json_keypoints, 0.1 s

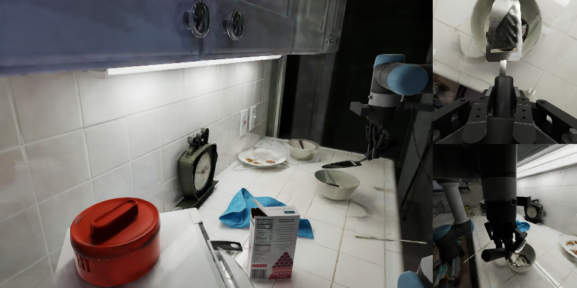R 490 160 174, 1 -5 -100, 99 16 0, 26. Camera -467 455 500, 91 23 -34, 25 -97 2
{"arm": {"points": [488.4, 167.0, 294.2, 467.3, 156.8, 174.3, 512.3, 164.0, 174.5]}}

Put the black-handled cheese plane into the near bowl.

{"arm": {"points": [483.7, 193.7, 263.9, 478.1, 162.8, 147.6, 498.3, 166.0, 147.6]}}
